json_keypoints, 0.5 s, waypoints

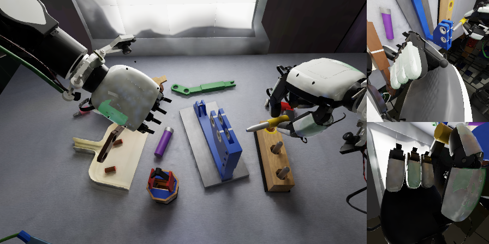R 414 -147 135, -9 79 -60, -97 -21 -13, 14, tips 47 91 67, 47 52 70, 23 73 8, 36 71 -7, 49 71 -22. L 442 154 124, 0 26 -97, -35 -91 -24, 16, tips 29 -94 74, 28 -50 77, 18 -73 13, 35 -70 1, 50 -70 -13. Camera 166 30 500, 57 2 -82, -2 -100 -4
{"right": {"points": [424.0, -242.6, 207.3, 430.1, -143.7, 137.5, 397.1, -150.7, 132.9], "thumb": [47.4, 91.0, 67.2], "index": [47.2, 51.6, 70.3], "middle": [23.2, 72.7, 8.4], "ring": [36.3, 71.4, -7.3], "little": [49.0, 71.2, -21.7]}, "left": {"points": [442.1, 123.3, 239.8, 435.3, 138.2, 119.6, 447.9, 170.7, 128.3], "thumb": [28.5, -93.8, 74.1], "index": [27.8, -49.7, 76.6], "middle": [17.8, -73.2, 12.6], "ring": [34.7, -70.1, 1.2], "little": [50.4, -70.4, -13.2]}}

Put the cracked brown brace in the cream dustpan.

{"right": {"points": [424.0, -242.7, 207.1, 423.3, -145.3, 136.3, 404.0, -149.4, 133.6], "thumb": [47.5, 91.7, 67.3], "index": [47.2, 51.3, 70.4]}, "left": {"points": [382.4, 160.6, 189.4, 413.0, 196.0, 78.4, 424.1, 209.8, 87.7], "thumb": [28.5, -94.0, 74.1], "index": [27.8, -49.6, 76.6]}}
